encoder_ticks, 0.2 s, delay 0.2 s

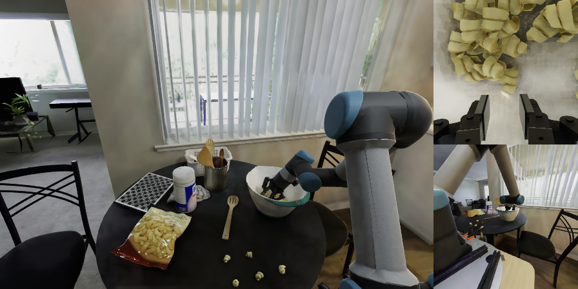R joints -198 -53 109 -151 -58 52, 647 64 72, 24 47 -85, -88 -26 -39, 27. Camera -97 527 744, 88 -25 -41, -27 -96 0
-207,1443,3288,328,1382,2640,27

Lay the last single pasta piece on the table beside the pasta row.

-210,1460,3312,258,1399,2709,27
